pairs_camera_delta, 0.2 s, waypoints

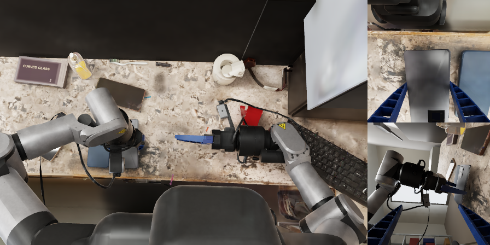R -9 47 1010, -100 -6 3, 2 8 100, 102. L -183 79 1132, 2 37 93, -100 3 1, 73. Camera 1164, 0 -19 -98

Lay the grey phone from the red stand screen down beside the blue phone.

R: rotation rx=+0.0 ry=+0.1 rz=-0.1 grip=+1 | L: position x=+1 y=+2 z=+2 rotation rx=+0.5 ry=-0.4 rz=+3.7 grip=-21
